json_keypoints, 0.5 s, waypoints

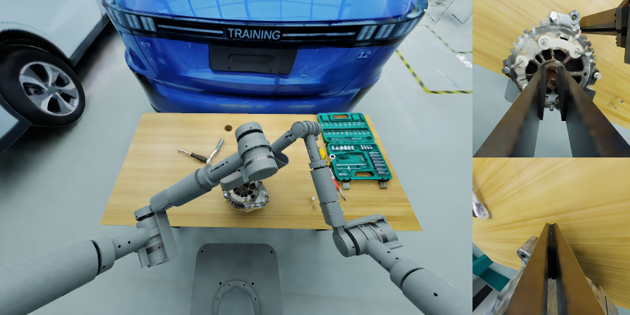R 579 -48 40, -8 46 -88, -31 -85 -42, 0. L 476 -22 158, -1 0 -100, 45 -89 0, 13. Base. Head 0 63. Camera 305 0 710, 45 1 -89, 1 -100 0
{"right": {"points": [588.5, -103.4, 146.0, 582.0, -39.4, 44.2, 575.7, -56.4, 35.8]}, "left": {"points": [476.6, -22.3, 278.2, 483.3, -37.2, 158.2, 468.3, -7.6, 158.2]}, "base": [0.0, 0.0, 0.000], "head": [0.001, 1.100]}

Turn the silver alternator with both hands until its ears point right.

{"right": {"points": [592.6, -86.3, 146.5, 582.7, -21.6, 45.4, 579.1, -39.2, 36.5]}, "left": {"points": [476.3, -23.7, 277.9, 484.0, -36.0, 157.9, 466.5, -11.8, 158.0]}, "head": [0.000, 1.099]}
